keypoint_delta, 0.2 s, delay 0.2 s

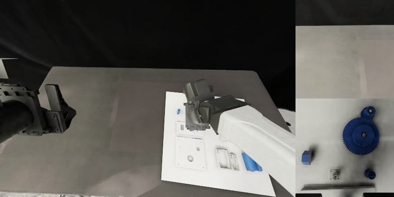R 183 492 165, 17 92 36, 98 -14 -10, 10. L -233 297 135, 4 62 78, 100 -1 -4, 74. Camera 533, 0 85 52, 100 0 0

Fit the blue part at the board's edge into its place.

R498503504502498500483502503 L500500500500500500500500500
